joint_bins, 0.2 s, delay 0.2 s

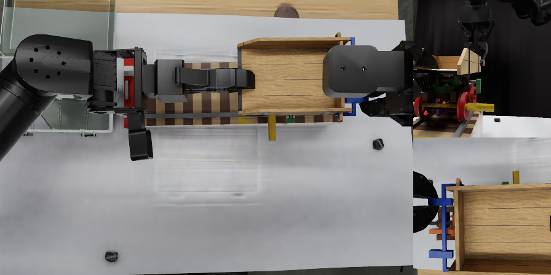R joints -93 -68 95 -132 8 65 92, 385 -296 192, 0 -9 -100, 100 -2 0, 9. L joints -47 20 -60 -59 -66 -53 34, 421 -119 142, 0 -99 12, 1 -12 -99, 4. Camera 295 -1 699, 7 -10 -99, -1 -100 9

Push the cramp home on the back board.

120 128 136 128 121 128 123 0 128 128 128 128 128 128 128 0
